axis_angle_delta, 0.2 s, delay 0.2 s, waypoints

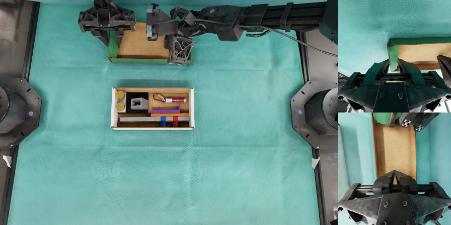R 219 6 18, 17 43 -89, 99 -5 17, 0. L 224 168 25, -25 -4 -97, 2 -100 4, 23. Camera -130 9 684, 20 -2 -98, 1 -100 2

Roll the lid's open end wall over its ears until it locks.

right position: -1.0 -1.0 -1.4; rotation: -0.88 0.43 0.22 3.2
left position: 0.0 0.0 -0.2; rotation: 0.76 0.59 -0.28 0.7; gripper: 0.0
